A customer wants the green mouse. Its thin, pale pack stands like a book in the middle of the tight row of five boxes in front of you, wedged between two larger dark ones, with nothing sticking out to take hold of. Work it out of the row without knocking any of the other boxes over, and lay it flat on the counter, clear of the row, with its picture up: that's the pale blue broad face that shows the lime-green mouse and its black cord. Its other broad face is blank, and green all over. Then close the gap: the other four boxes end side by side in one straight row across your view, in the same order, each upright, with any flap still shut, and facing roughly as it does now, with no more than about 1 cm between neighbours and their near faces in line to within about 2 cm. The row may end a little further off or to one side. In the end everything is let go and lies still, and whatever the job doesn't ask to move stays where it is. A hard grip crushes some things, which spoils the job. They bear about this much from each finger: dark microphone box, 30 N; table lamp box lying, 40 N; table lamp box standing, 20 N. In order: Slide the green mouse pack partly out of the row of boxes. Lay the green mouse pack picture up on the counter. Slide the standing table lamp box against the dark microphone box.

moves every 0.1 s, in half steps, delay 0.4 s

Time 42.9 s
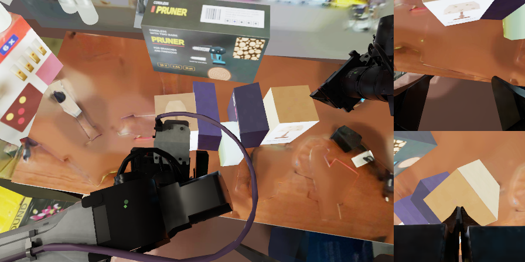C568 R572624324501582557572539443000 L489629278502576565600502495087

R524508474488518531500 L585498516516502497500
R520508476488514525500 L563498513514502499500
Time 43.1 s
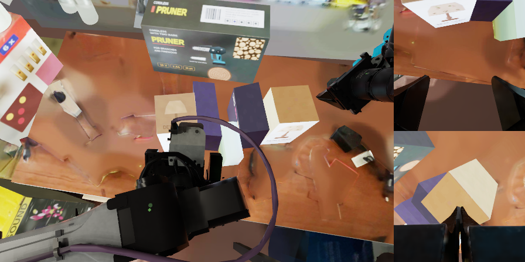C568 R578622324502582557566542438000 L496632277503575566600502493087

R514518479484514527500 L561502513514502499500
R505526482482514529500 L565500513516504499500
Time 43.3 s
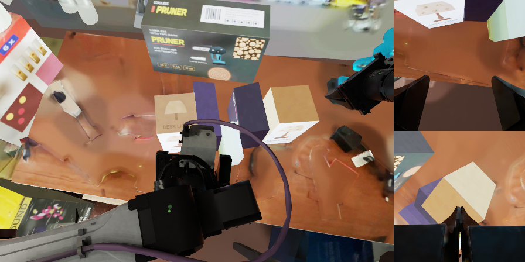C568 R579622323501583556562544435000 L500632278503574567600502493087

R507530481482518533500 L585500516516506499500
R504524478484514527500 L565502511514504501500
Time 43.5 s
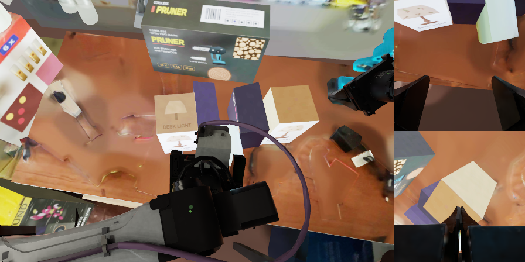C568 R584622323500583556556546431000 L507634278505573568600501492087

R500532478482516531500 L556514522514502503500
R496542478479518536500 L549522534514498503500
